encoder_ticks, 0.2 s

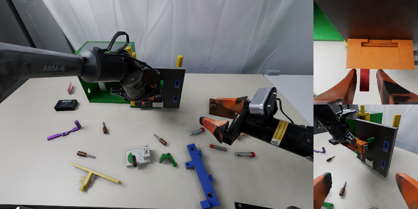R joints -17 73 -12 -75 -64 36, 255 -173 193, 67 70 -23, 72 -70 -3, 99. L joints -33 111 -78 23 41 -53, 388 55 121, 50 -2 -87, -4 -100 -1, 27. Camera -14 -12 481, 72 0 -70, 0 -100 0
1857,2883,1906,1198,1324,2463,99,1669,3310,1165,2314,2510,1448,27

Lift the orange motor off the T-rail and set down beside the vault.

1857,2883,1906,1198,1324,2463,100,1669,3309,1170,2321,2507,1447,26
